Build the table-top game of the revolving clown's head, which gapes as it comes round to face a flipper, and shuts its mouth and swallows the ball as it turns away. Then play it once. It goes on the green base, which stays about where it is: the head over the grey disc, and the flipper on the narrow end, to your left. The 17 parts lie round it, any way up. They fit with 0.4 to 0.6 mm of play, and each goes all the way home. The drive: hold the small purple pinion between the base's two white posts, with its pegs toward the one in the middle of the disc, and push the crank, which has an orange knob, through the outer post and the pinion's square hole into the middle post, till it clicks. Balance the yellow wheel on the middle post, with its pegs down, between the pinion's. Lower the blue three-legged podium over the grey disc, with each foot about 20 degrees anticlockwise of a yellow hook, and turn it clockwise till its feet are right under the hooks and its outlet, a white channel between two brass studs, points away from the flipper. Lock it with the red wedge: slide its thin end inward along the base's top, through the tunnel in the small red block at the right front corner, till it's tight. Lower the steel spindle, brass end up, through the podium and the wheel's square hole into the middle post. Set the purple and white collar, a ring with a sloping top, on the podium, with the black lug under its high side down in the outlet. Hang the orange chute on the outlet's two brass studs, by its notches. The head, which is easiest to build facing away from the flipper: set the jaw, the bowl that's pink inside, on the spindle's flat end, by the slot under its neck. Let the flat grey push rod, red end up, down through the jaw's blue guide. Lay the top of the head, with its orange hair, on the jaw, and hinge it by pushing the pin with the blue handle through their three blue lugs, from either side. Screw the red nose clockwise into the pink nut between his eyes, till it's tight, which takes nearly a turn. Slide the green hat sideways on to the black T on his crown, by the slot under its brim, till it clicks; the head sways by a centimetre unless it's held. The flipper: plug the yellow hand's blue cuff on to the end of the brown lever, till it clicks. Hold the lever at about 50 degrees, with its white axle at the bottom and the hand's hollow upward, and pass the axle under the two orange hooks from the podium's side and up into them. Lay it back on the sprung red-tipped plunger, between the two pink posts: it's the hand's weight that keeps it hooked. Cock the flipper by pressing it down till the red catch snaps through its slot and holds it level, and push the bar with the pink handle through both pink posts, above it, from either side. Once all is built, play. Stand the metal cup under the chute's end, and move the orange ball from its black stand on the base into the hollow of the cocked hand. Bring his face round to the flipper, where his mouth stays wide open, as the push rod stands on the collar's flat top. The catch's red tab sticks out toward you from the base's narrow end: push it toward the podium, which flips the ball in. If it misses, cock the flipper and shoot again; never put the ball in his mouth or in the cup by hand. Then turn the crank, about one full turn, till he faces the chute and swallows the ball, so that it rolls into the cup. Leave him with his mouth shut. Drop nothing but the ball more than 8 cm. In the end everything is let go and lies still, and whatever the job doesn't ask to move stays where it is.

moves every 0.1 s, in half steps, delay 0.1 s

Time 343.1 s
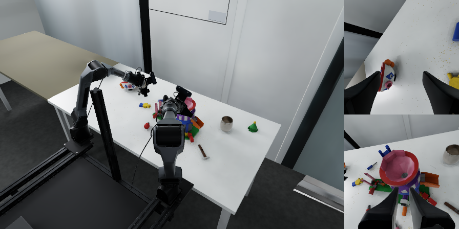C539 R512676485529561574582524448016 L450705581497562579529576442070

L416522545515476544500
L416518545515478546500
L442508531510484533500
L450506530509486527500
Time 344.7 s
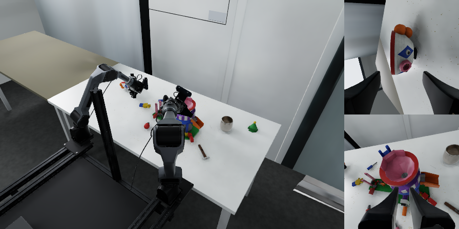C539 R512676485529561574582524448016 L426713597463546580508588453070

L497500510
L499498506
L500498504
L500500504
L500500504
L498498504
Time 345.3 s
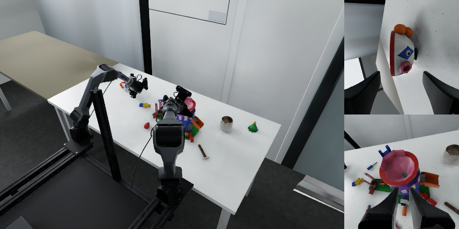C539 R512676485529561574582524448016 L426713597463546581507588453070

L496496502
L496496502
L496498500
L498498500
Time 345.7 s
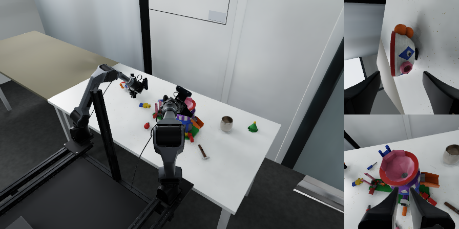C539 R512676485529561574582524448016 L426713598462545581507589454070

hold
hold
hold
L494510513
L489516525500500502500
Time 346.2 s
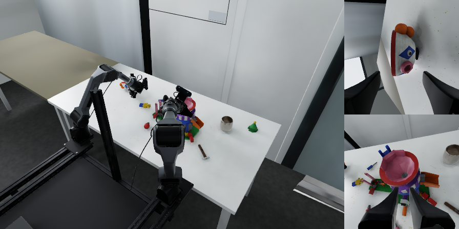C539 R512676485529561574582524448016 L426713598462545581507589454070

L487518529
L489518527
L495516524
L497514522
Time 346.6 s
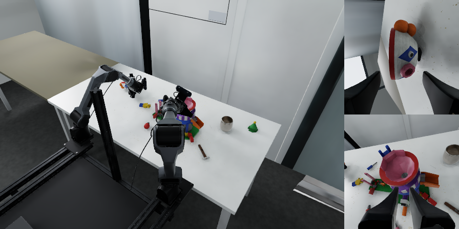C539 R512676485529561574582524448016 L423716603460543581506589455070

L498512518
L501510512
L501508512
L501510512
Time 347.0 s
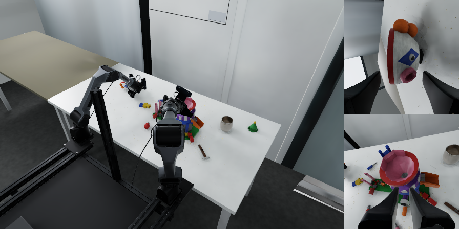C539 R512676485529561574582524448016 L422717605460543581506589455070

L498510516
L501510512
L501508506498504500463
L504504502498504500463
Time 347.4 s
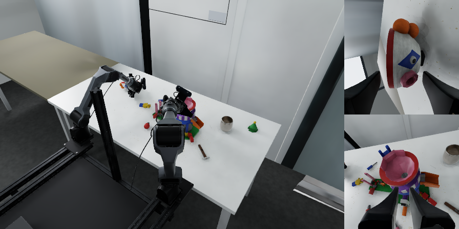C539 R512676485529561574582524448016 L421718607460543581506589455056

L504504500498504500478
L504506500498502500488
L504504500498502498488
L504504500498502498488
L504504500
L502504500
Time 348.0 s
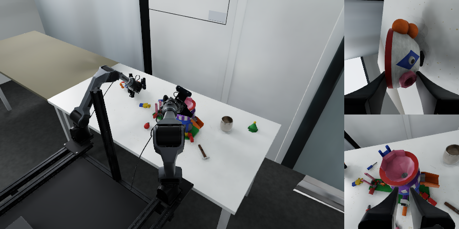C539 R512676485529561574582524448016 L421718607461543581505589455046

L502504498
L502504498
L502504498
L502504498
L502504498
L502504498
L502504498
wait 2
L504476496
L509452493500500496490
L518430484506498487490
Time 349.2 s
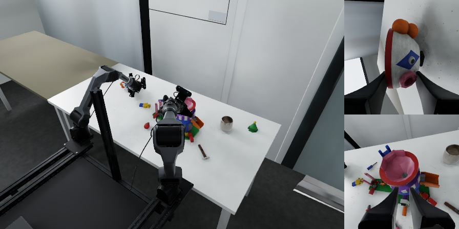C539 R512676485529561574582524448016 L422717607463546581507588453046

L523412473510492479490
L523412473515490478490
L524414467515488474490
L523414460516486470490
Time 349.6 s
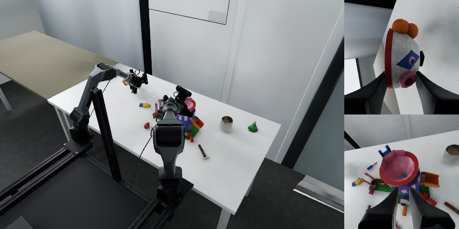C539 R512676485529561574582524448016 L429706603469548582519588456046

L512428465513486475490
L513426461513486471490
L513424455514484467490
L506438464513486473490
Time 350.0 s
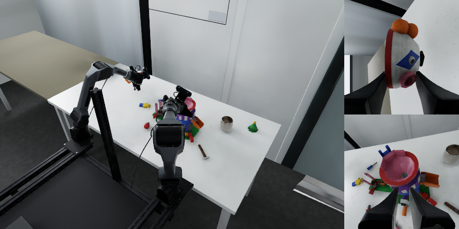C539 R512676485529561574582524448016 L434697597474549583536585461046

R493482495500502502500 L509436461511486471490
R487466488500502504500 L510432453512486467490
R472468499494502517500 L513426443511484459490
R454478513491498529500 L515424439509484455490
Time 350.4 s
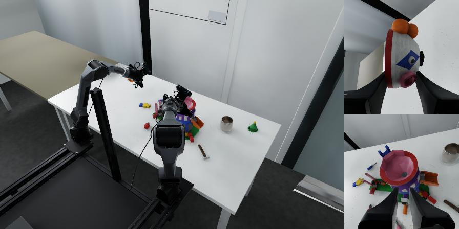C539 R511673484529563572580526446016 L439689589481550584553578465046

R442496530487496539500 L511428439507482455490
R435512539485494543500 L507432436505482456490
R430518548485492543500 L503436436505482456490
R427516552487490545500 L503440436503484456490
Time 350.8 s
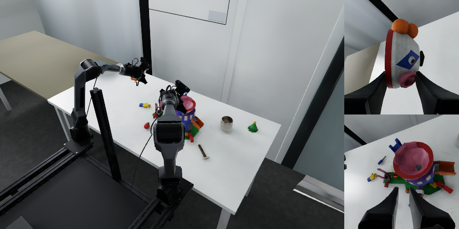C539 R501674490511572568573541445016 L444680579490553584573562470046

R427512556491490545528 L499444436501484456490
R429508558493490545528 L497446435499484456490
R451504541497492530515 L493460457499486470490
R452500545499494530500 L491462457499486472490
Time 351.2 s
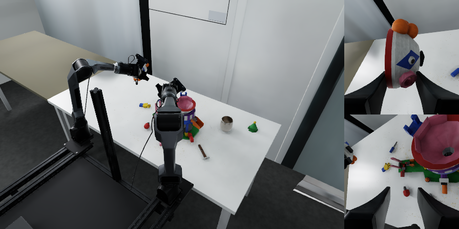C539 R489676499490575565563555446044 L446673569499555583587541473046

R450496553498494534500 L490460450498486468490
R461496544499494528500 L489466460499488474490
R458494547502494530500 L489464458497488471490
R453490557504494535500 L487464454496488469490
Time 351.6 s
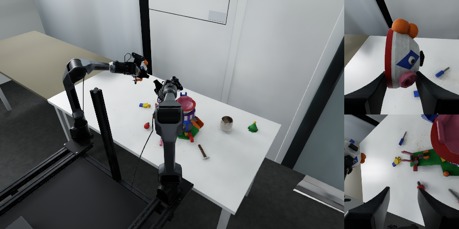C539 R483676506477573564555565447044 L448669562506557582593526475046

R462490546503494529500 L486470462497488475490
R462486552504494531500 L486474468496490479490
R461482560508494535500 L485478472496490481490
R468486551507496527500 L484480480497492488490
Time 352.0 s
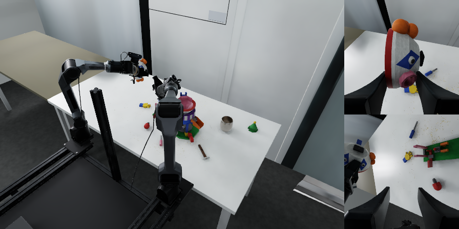C539 R476674515462566565542575449044 L448666556512558581597512477046

R469482555509498529500 L485484488499492494490
R468476565510498533500 L484488496500492500490
R476478554509498527500 L484490498502494500490
R477476558511498529500 L486488500502494500490
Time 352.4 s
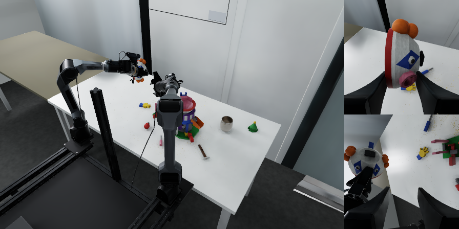C539 R472672524452555568528583452044 L448665555513559580597509478046

R478472566514500534500 L486488500502494500490
R484476554513498528500 L488488501
R487474559515500528500 L492490501
R488470569517502530500 L498492502
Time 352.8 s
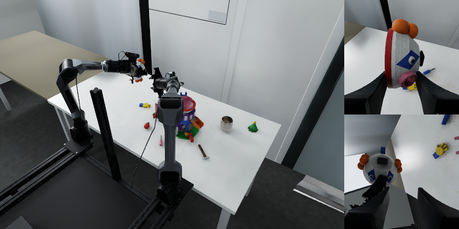C539 R469669534446543572514589457044 L446665555510559580598510481046

R489474557515502526500 L502494502
R490478553513502524500 L502494500
R490480553514502522500 L502496500
R488480553514502520500
